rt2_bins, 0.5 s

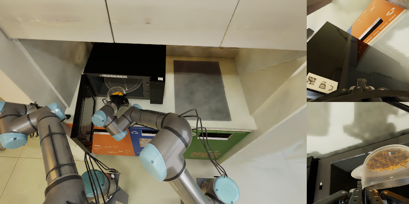R 531 239 159, 83 -24 -50, 34 93 13, 6. L 299 492 280, 37 -45 -81, 76 64 0, 0. Camera -112 35 1095, 54 1 -84, 5 -100 2

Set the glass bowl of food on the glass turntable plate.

0 186 124 126 127 128 128 254 128 128 128 128 128 128 255
